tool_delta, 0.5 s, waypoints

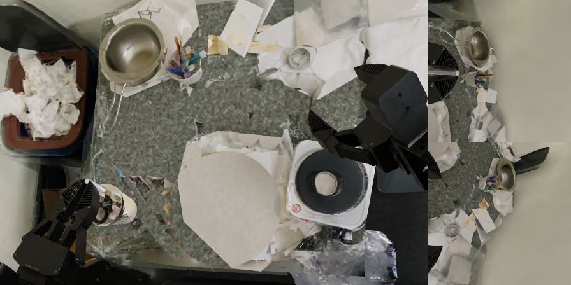R -3 656 229, -56 53 63, 75 1 66, 80. L -394 689 114, 32 28 91, 94 1 -33, 7. Camera 859, -25 94 24, 97 26 0

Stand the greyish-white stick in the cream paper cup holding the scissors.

R500500500500500500501 L483501502500500500493
